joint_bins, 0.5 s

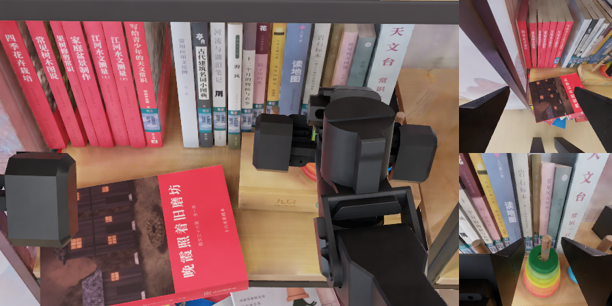R joints 7 102 66 15 11 4, 530 -146 133, 93 -8 -35, -8 -100 0, 49. L joints -1 75 89 -55 -1 1, 359 176 269, 75 0 -66, -1 -100 -2, 86. Camera 105 -26 650, 58 1 -81, 1 -100 0

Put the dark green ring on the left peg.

129 133 122 139 128 128 95 128 128 128 128 128 128 255
